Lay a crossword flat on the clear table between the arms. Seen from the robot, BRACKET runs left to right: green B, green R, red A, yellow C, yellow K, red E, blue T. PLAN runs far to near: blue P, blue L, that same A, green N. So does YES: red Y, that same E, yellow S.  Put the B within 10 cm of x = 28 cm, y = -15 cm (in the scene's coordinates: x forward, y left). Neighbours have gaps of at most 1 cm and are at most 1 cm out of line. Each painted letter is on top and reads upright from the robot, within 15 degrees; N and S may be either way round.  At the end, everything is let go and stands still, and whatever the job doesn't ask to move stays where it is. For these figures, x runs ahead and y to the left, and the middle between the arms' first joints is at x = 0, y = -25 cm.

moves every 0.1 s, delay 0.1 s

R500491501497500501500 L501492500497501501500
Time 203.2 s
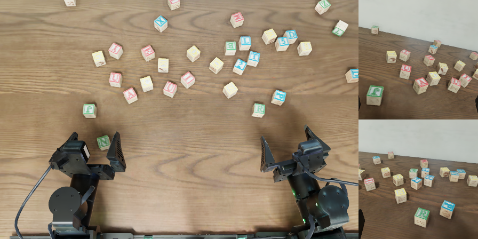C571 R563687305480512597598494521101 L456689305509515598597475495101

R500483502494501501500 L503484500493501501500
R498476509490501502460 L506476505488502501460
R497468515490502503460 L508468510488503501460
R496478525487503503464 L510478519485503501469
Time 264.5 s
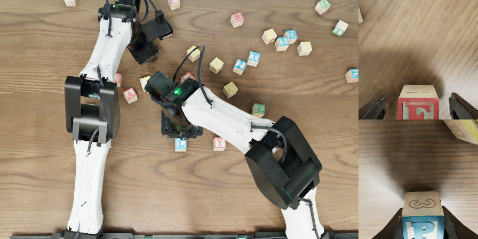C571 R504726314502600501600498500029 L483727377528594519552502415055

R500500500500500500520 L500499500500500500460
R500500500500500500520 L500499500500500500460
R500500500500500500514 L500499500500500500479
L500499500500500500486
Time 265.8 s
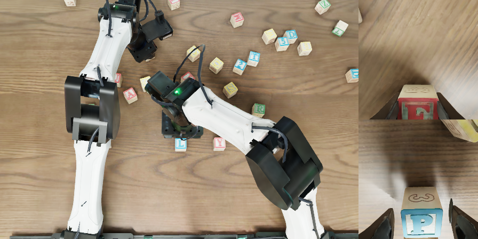C571 R505724314501600501600499500048 L483727377528594519552502415029

R519456511506489505500 L500472501504500499490
R531468514504486503500 L500462503506500499490
R542475516503486502500 L501451504509500499490
R548479513502486501500 L502442507512500498490
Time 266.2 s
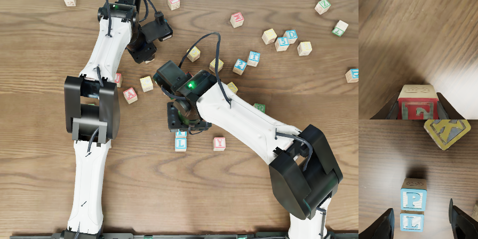C571 R509714318497600507600503509048 L482726376528595517552500415029

R534483506501488501500 L501446507511500498490
R533483503501487501500 L508456501507497498490
R536483502501486501500 L516469495502493498490
R544482503502486501500 L520472492500489498490
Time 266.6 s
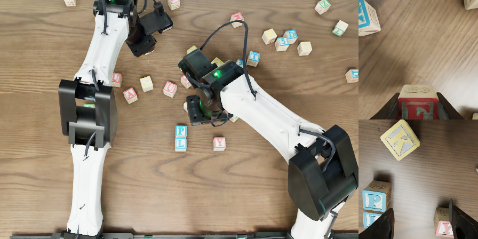C571 R521711321498600507598501519048 L482716377528593523553505416029

R544481502502486502500 L531472485499487499490
R542482498502485502500 L538471480499487499490
R541484496501484501500 L541471477499486499490
R531486496501487501500 L530474484501487499490
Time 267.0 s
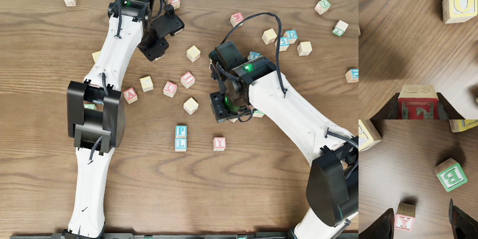C571 R535708323498600508596499529048 L491715371525595520560501420029

R530487494501487502500 L527475483502486499490
R532487492501487502500 L527477481502484499490
R538486491501486502500 L532476476501483499490
R527487492501488503500 L527476482502487499490
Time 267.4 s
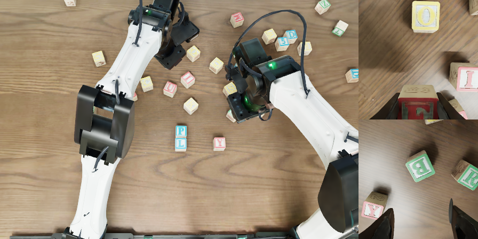C571 R546707323499600509592498539048 L501714364521596520569500427029

R526488489501487503500 L525476481503486498490
R527489486501487503500 L523478478503485499490
R534488485501486502500 L527478472503483499490
R523488488502489503500 L523477481504487498490
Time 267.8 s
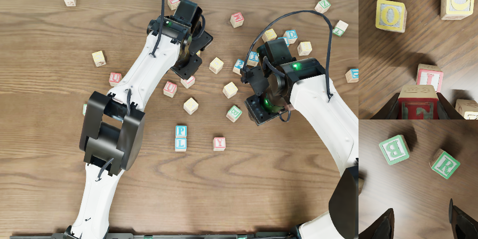C571 R557705321499600509587496548048 L511713355517597520577500436029

R522489486502488503500 L522478479504486498490
R525490483501487503500 L519480476504484498490
R531490481501486502500 L521481470504482498490
R530490480502484502500 L525480466505482497490
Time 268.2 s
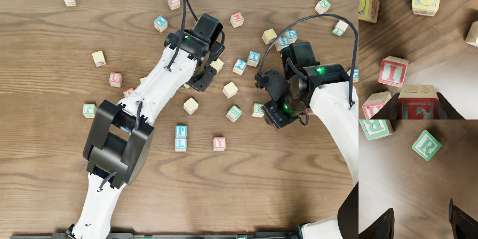C571 R565703319499600510583495555048 L517712347514597520582500443029

R528490478502483502500 L524480465505482496490
R526491477502484502500 L519481467505481496490
R525492476502483502500 L516482467506480496490
R524492474502483502500 L515484466506480496490
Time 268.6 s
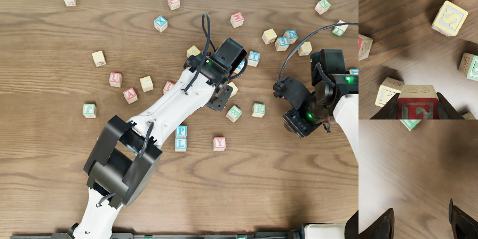C571 R576702314500599511576493565048 L525711334511597523589500454029

R521493475502483503500 L513484467506481496490
R519494474503483502500 L512485466507480495490
R518495472503483502500 L510485465508480494490
R516495473503484502500 L507486468508481493490
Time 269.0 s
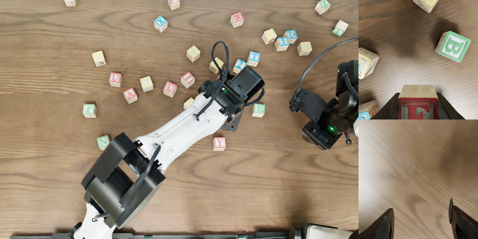C571 R585701308500599512567491574048 L529711321508596527595501468029

R512498476503483502500 L505486468508480492490
R508501479502482502500 L503488468508480492490
R504503481501484502500 L502489470507481492490
R500509486498488505500 L501491474507481491490
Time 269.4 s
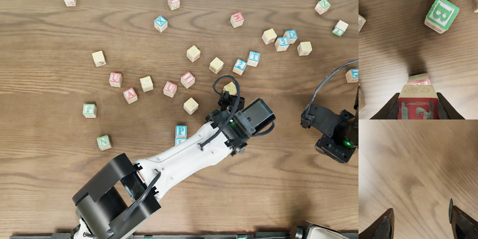C571 R592701301500599513556489582048 L532711309507594532598499481029

R496514490495492507500 L500493481507482491490
R495517493493496508500 L499494485506483492490
R494515494494498507500 L499492491505487493490
R494508494497499506500 L499494497505490495490
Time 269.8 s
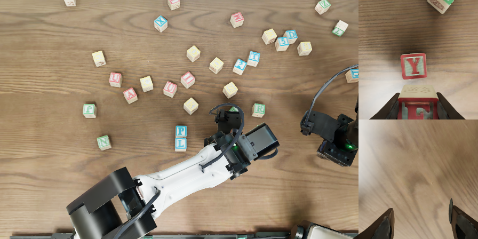C571 R592705299498600506550496587048 L532713301506593536600495494029

R495503495500499505500 L500495501504494496490
R495502496500499505500 L501497501504496498490
R495502496500500505500 L501499501503497499490
R495502496500500505500 L500502501502497500490
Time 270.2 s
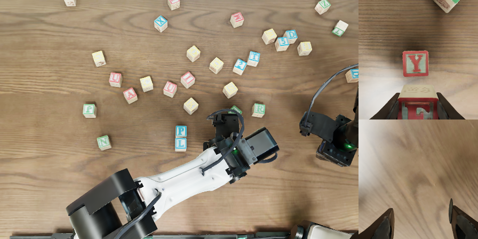C571 R592706299497600505549497587048 L531714301506593537600494499029

R495501496500500504500 L500505501
R497500497 L500507501
R498499498 L500507500
L499506500
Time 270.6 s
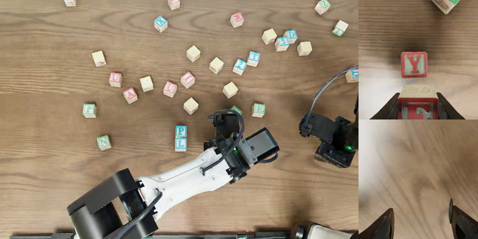C571 R591706298493600505549499587048 L532714301506593537600493500029

L499504500
L499503500
L499503500
L499503500
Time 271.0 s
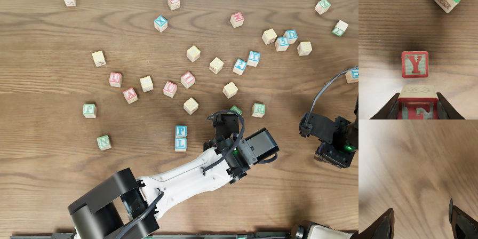C571 R591706298492600505549499587048 L532715301506593537600493500029

L499503500
hold
hold
hold
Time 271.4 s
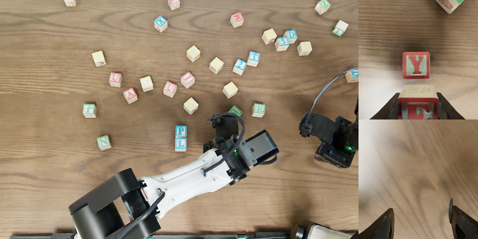C571 R591706298493600506549499587048 L531716301505592538600494502029

hold
hold
L500509497498501503490
L499515495496501504490
L499517495495501504490
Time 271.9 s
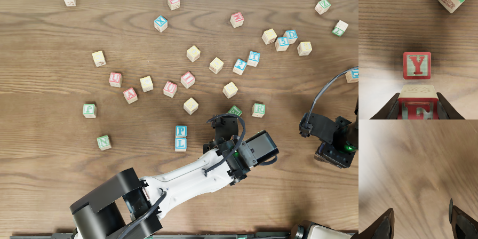C571 R591706298493600506549499587048 L531717301504592538600495502029

L500513497496500502490
L501510498497500501490
L502509499
L503509499498500501490
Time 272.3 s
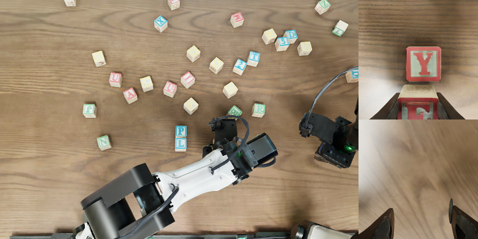C571 R591706298493600506549499587048 L530722300500593536600500502029

L502507499
L502506500
L504504502
L504504503500501500490
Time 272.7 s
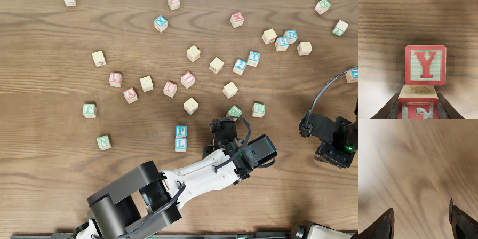C571 R591706298493600506549499587048 L530725300498594535600501502029

L503503502
L503500502
L503499502
L503499502
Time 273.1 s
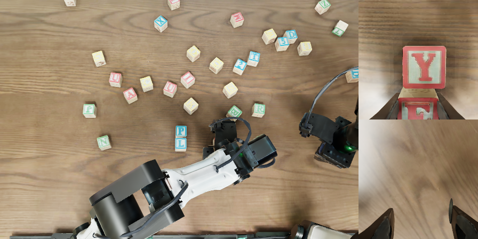C571 R591706298493600506549499587048 L530727300498594535600502502029

L503499502
L503499502
L503499502
L502499501
hold
R500497508501499500500 L501499500500500499522
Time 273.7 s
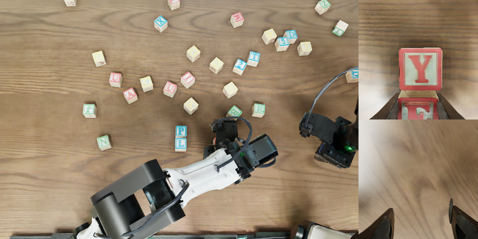C571 R591706298493600506549499587048 L531726300498594535600502501029

R500493515501498501500 L501499500500500499522
R499490530503497502500 L500499500500500499515
R498489544504496502500
R496492536504496502500
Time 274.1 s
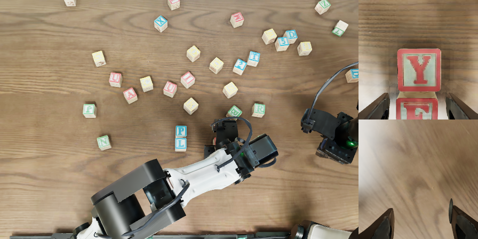C571 R592704302493600506549498587048 L531727301498594535600502501049

R492493537504496504500
R490491542505496505500
R490493537504496505500
R486494537503496505500 L499488500501499498500
